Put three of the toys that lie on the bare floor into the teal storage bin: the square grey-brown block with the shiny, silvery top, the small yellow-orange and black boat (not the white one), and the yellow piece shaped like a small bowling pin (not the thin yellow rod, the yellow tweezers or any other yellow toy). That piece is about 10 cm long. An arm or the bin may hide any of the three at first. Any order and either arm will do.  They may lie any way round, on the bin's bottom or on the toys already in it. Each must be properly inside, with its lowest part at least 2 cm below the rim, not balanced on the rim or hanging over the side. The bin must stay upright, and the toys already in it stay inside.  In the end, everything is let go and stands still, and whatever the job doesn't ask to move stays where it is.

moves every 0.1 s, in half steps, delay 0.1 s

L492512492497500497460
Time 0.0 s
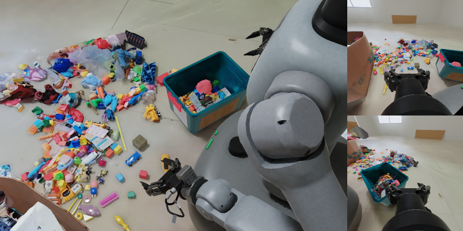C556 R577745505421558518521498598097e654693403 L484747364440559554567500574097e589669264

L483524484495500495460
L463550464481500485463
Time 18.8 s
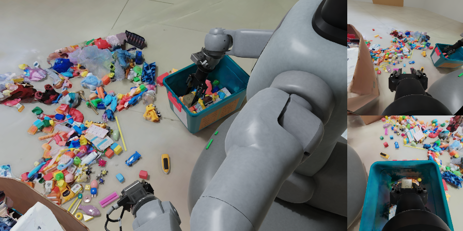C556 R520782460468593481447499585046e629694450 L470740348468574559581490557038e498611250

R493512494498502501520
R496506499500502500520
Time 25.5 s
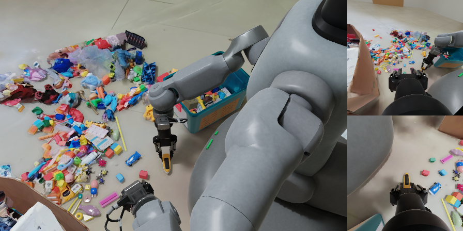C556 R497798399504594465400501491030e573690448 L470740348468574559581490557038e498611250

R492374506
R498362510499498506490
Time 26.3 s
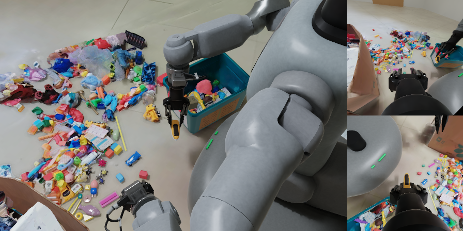C556 R507755413496594465400493493030e593676474 L470740348468574559581490557038e498611250

R585468609507510496490e588428562
R585482615510510494490
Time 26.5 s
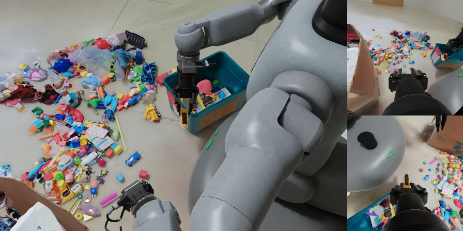C556 R515750423496594466400494497030e602671480 L470740348468574559581490557038e498611250

R591490610508508492490
R589490610508508494490
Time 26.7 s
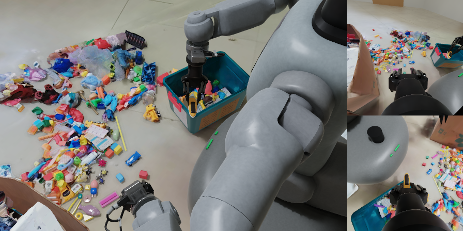C556 R523749434497595469400497500030e611664485 L470740348468574559581490557038e498611250

R586500611507506496490
R586510611507504498490
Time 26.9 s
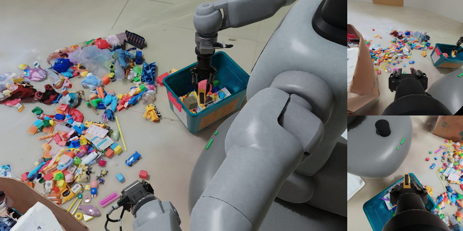C556 R532749444498596471400499502030e619659487 L470740348468574559581490557038e498611250

R582534604505502497490e570446507
R578556601
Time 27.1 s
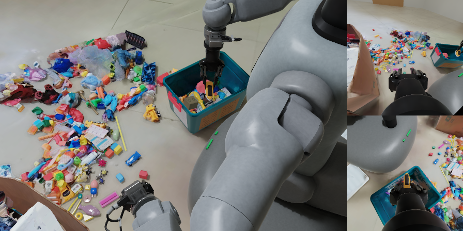C556 R540751454498596473400499502030e627654488 L470740348468574559581490557038e498611250

R571588581
R558608566
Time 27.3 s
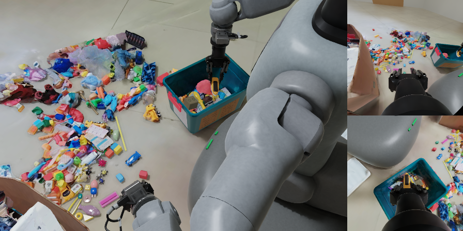C556 R547757463498596474400499502030e631651488 L470740348468574559581490557038e498611250

R538616538
R522614522
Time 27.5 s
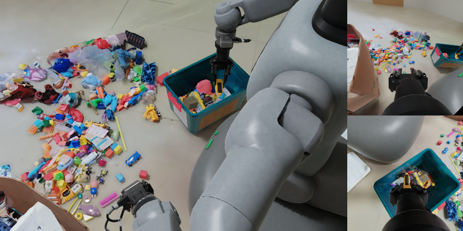C556 R552768469499597474400499503030e632652487 L470740348468574559581490557038e498611250

R509594504e480554479
R504578501e483550477
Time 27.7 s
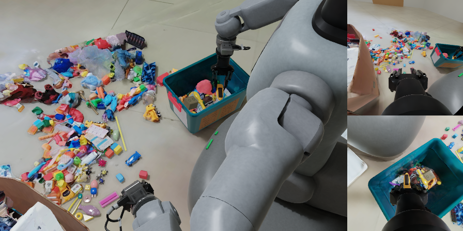C556 R554779471499597474400500502030e630657485 L470740348468574559581490557038e498611250

R492550498
R492530500
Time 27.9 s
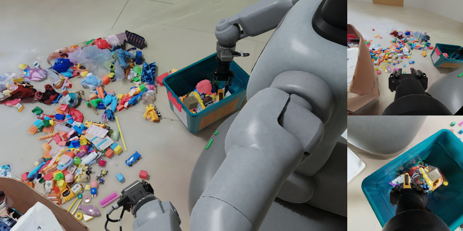C556 R555786471500597474400501503030e629661484 L470740348468574559581490557038e498611250

R496514501500500502520
R498506500500500500520
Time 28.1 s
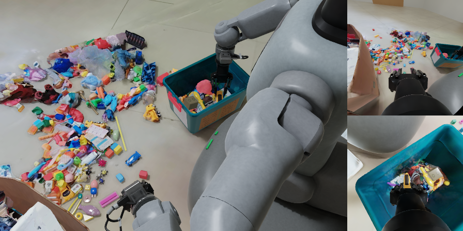C556 R554788471499597474400500503030e628663483 L470740348468574559581490557038e498611250

R498502500500500500517
R498500500500500500506
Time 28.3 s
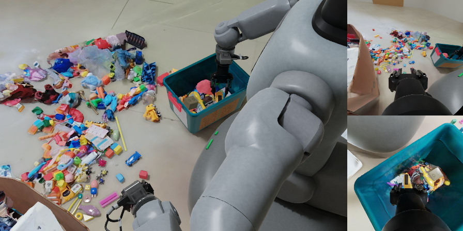C556 R554789471499597474400500503045e628663483 L470740348468574559581490557038e498611250

hold
hold
